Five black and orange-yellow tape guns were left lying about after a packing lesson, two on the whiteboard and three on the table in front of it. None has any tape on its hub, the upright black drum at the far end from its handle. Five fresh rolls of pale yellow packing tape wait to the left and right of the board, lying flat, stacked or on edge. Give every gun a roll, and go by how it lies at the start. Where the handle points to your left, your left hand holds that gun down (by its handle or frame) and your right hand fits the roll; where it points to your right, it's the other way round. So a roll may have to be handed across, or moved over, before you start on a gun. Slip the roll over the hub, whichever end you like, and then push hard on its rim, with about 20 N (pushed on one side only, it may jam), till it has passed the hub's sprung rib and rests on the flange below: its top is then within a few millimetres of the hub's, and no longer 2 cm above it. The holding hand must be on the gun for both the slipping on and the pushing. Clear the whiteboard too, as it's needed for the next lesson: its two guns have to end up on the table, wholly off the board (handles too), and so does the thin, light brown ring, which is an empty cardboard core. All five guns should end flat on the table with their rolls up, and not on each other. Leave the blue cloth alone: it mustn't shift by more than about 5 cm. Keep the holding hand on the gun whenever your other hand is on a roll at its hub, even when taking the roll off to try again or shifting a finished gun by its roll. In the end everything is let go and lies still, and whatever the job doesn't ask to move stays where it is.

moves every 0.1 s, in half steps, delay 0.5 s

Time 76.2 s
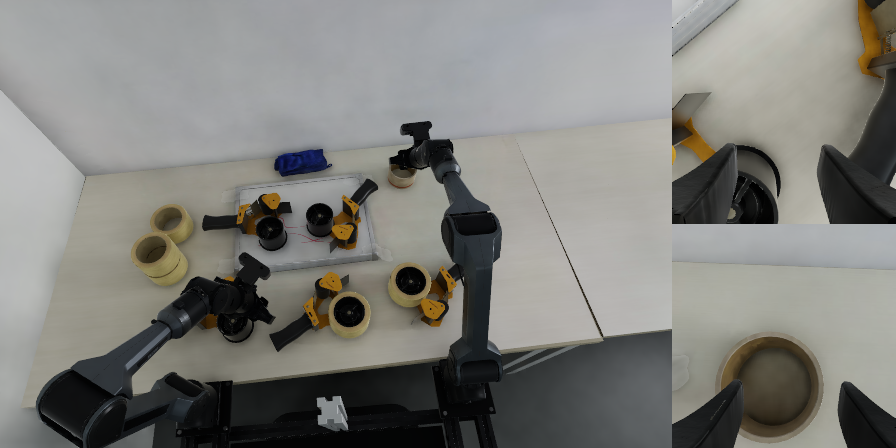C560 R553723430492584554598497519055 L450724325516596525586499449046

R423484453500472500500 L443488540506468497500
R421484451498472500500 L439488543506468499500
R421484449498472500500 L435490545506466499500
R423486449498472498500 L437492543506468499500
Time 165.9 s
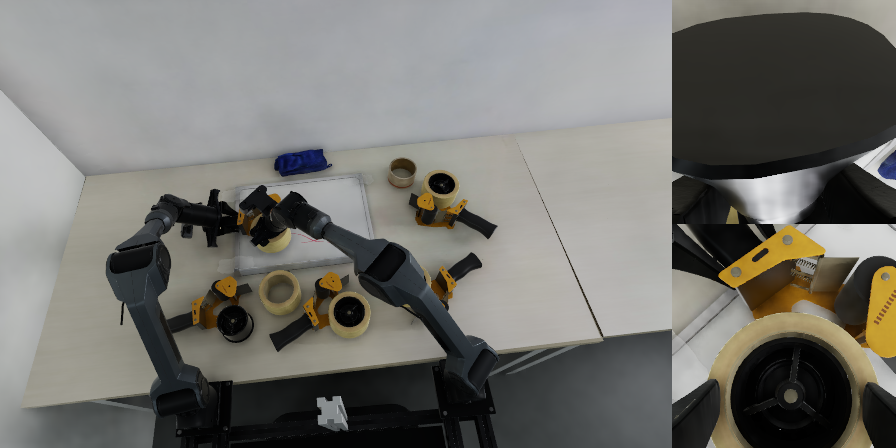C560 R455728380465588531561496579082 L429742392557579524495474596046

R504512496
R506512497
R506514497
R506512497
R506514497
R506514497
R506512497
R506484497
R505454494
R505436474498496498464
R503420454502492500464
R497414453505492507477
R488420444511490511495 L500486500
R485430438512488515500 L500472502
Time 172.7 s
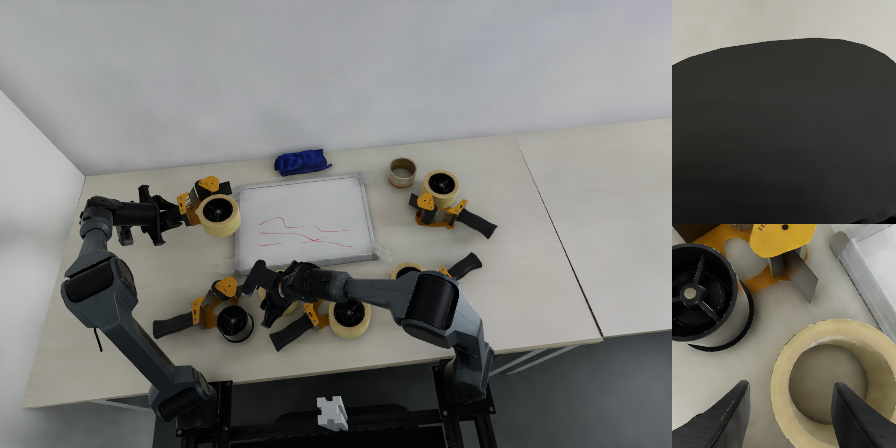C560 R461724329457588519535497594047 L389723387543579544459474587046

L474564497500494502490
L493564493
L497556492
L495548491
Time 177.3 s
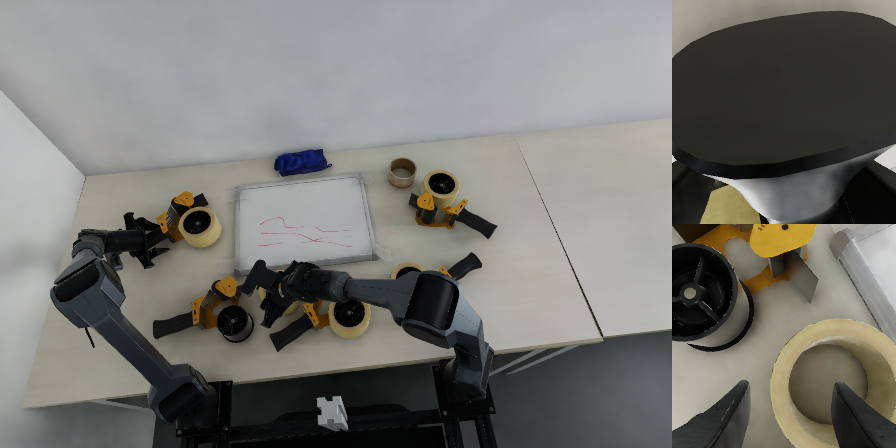C560 R461724329457588519535497594047 L375745381537581546454473585073

L479444488
L478418463500500504500
L476400441495502508500
L499428423489506513500
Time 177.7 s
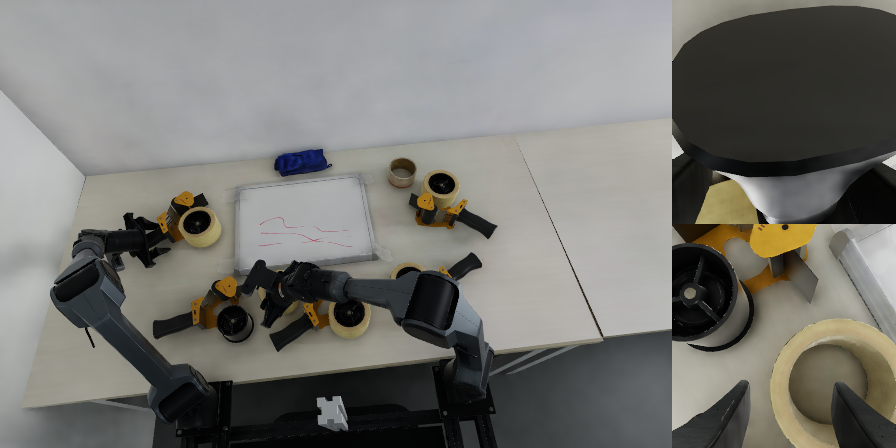C560 R461724329457588519535497594047 L375744382538579548449475582073

L520462412482508514500
L534490409478510516500
L538498412476510517500
L538500414477510522500
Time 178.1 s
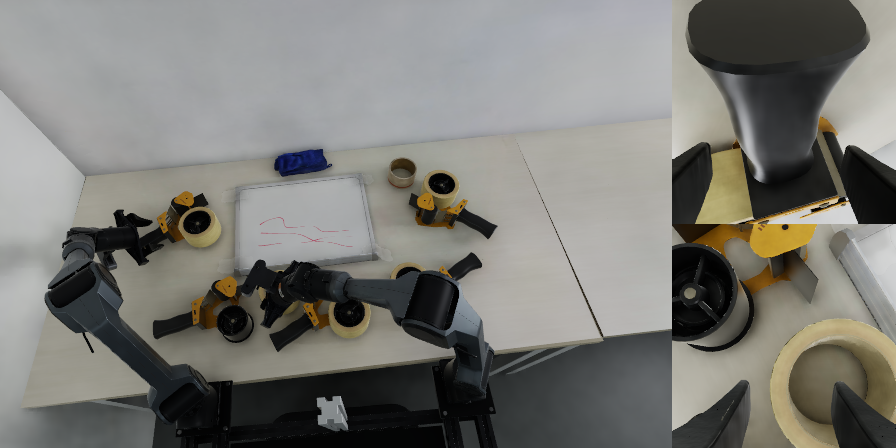C560 R461724329457588519535497594047 L371732379536579550447473581073

L537500418477510522500
L535500417479510524500
L535500417479508524500
L535500417479508524500
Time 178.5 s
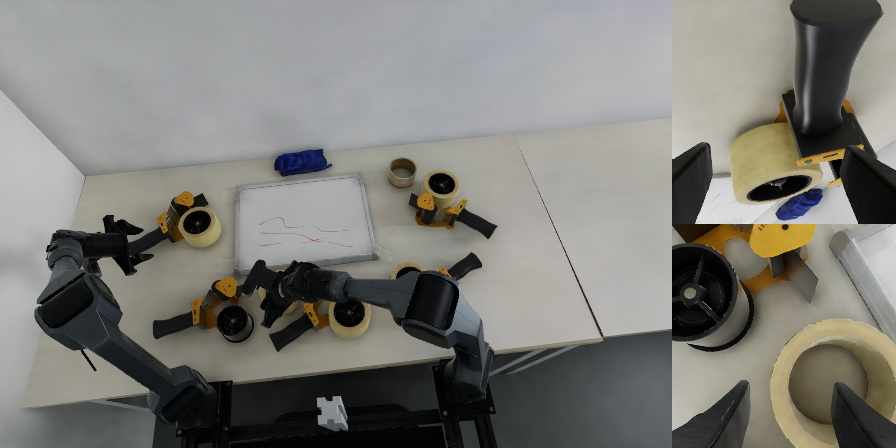C560 R461724329457588519535497594047 L375727365532586540452478585073

L533500419479508522500
L533500417479510522500
L533500417479510524500
L533500419479508524500
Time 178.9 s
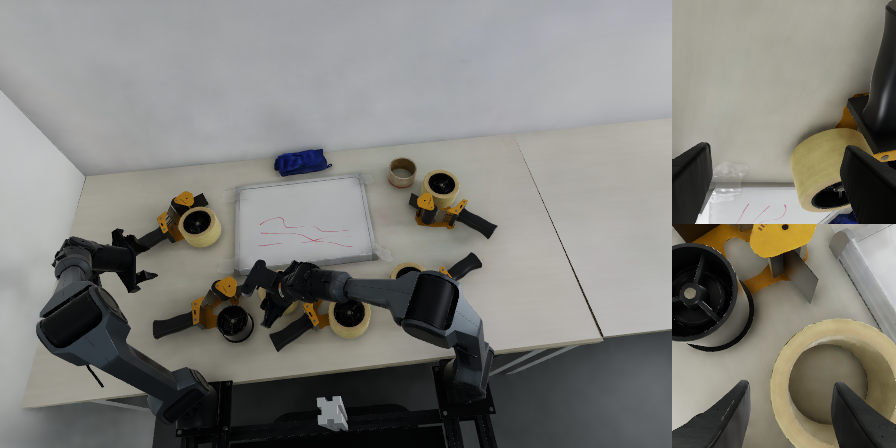C560 R461724329457588519535497594047 L382727351524593528458484589073

L528500427479508522500
L523500436482506518500
L518500446486506515500
L513500459489506511500
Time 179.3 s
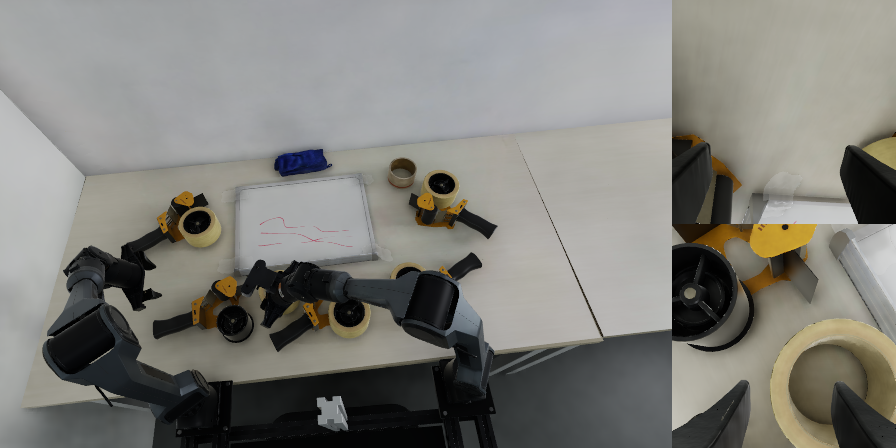C560 R461724329457588519535497594047 L388726337516597517463490592073

L512500465491506509500
L512500469491506509500
L510500469491504507500
L509502471491504507500
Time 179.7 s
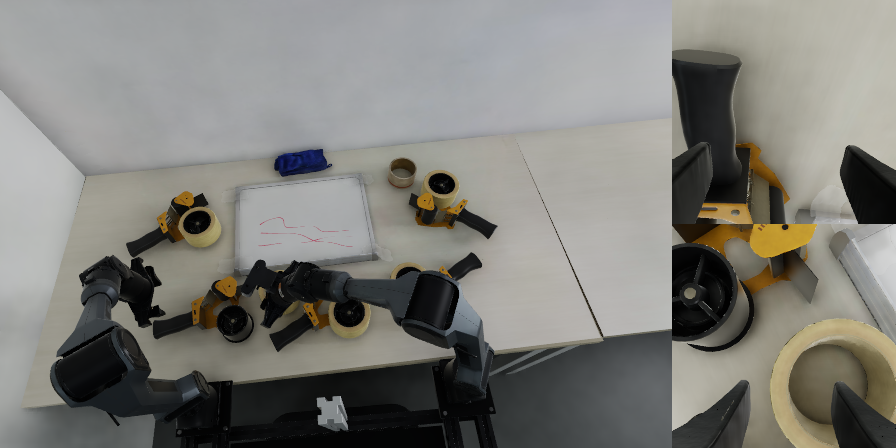C560 R461724329457588519535497594047 L392726327506599508466494594073

L509502473491504507500
L507502475491504507500
L507500475491504505500
L505500476491506505500
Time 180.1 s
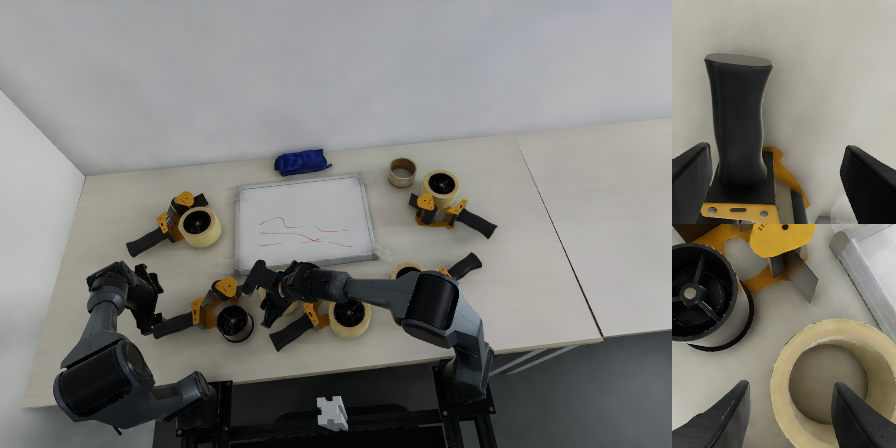C560 R461724329457588519535497594047 L394726323502600505467496594073

L504502482494506503500
L502502486496504504500
L501502490496504504500
L499502492496504504500
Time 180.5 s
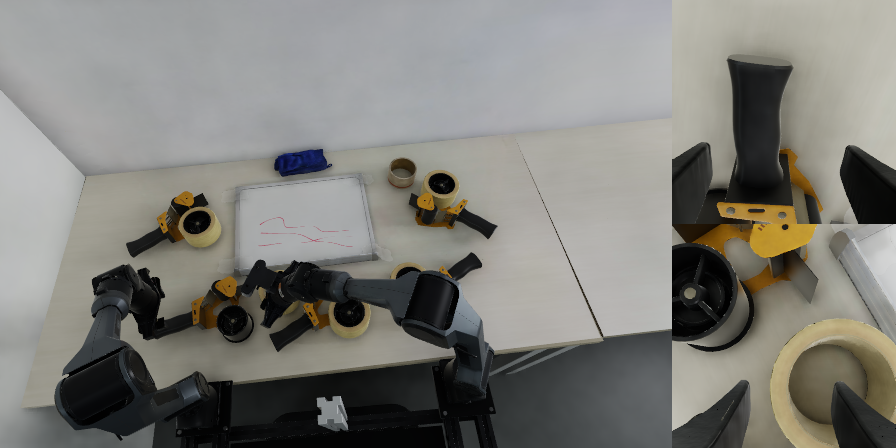C560 R461724329457588519535497594047 L396726320500600502467498594073

L499502492498504504500
L499502492
L499502492
hold
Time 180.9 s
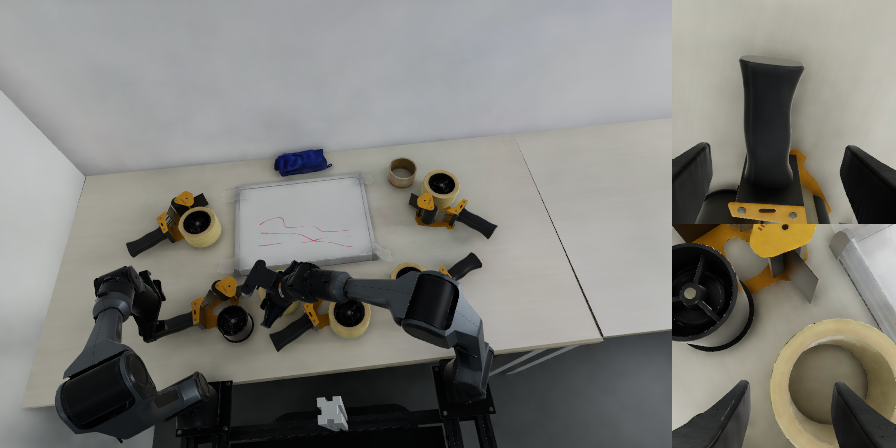C560 R461724329457588519535497594047 L396726319500600501467499595073

hold
hold
hold
hold
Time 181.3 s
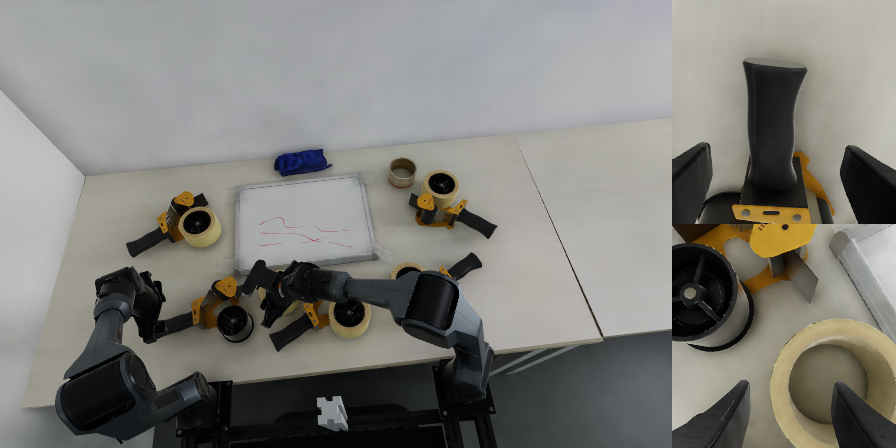C560 R461724329457588519535497594047 L396726318499600500469500595073

R493512493500498500500 L498528502
R485526486500496500500 L494558499
R487538489 L492580501500502500500
R489542495 L490586503
R494546499 L489580505
R498548500 L491574505
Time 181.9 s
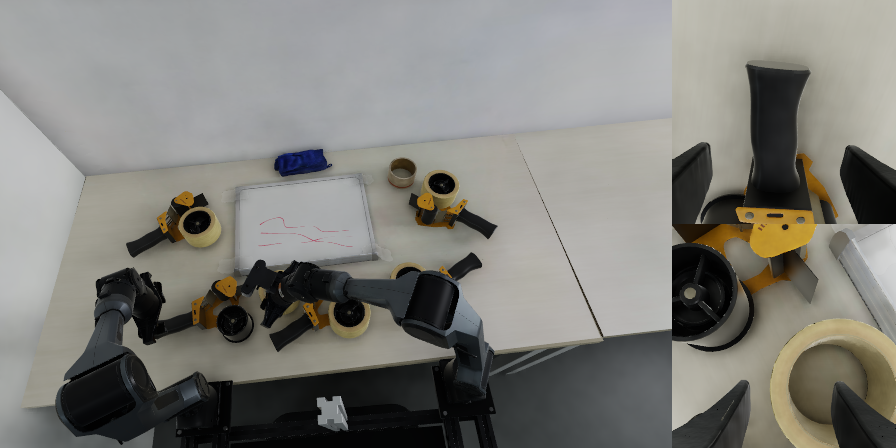C560 R461725329457588519535497594047 L396727317498600499469500595073

R500534500 L493550505
R500518500 L494528503
R498506498 L496512502
L496508500
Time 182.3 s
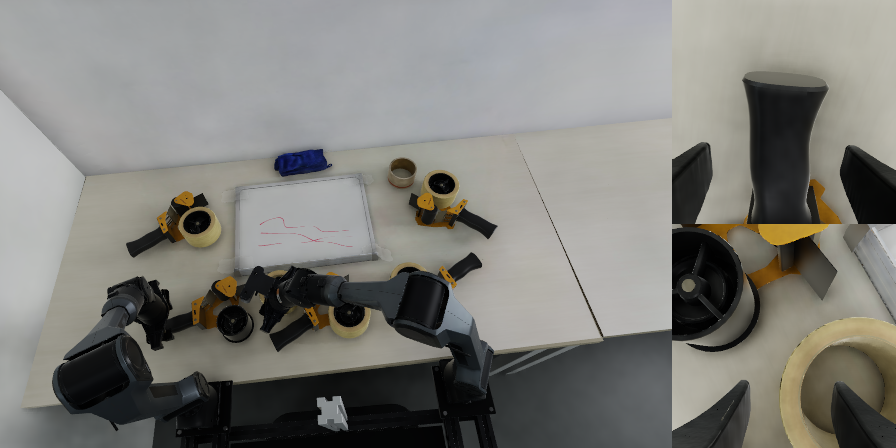C560 R459731328457589518533497594047 L396740316499600498470501595073

R500502498500500502460 L496506500500498500460
R500502498500500502460 L496506500500498500460
R500502498500500500468 L498506498500498500460
R500502500500500500485 L498504500500500500460
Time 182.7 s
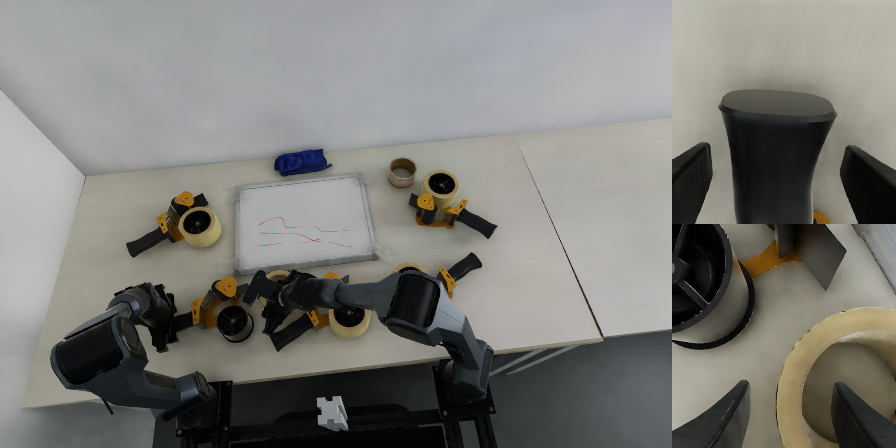C560 R459735328457589518533496594047 L396745317498600499471500596073

R500502500500500500485 L498504500500500500460
R500502500500500500485 L498504500500500500460
R500484500 L500498500
R500468500 L500494500
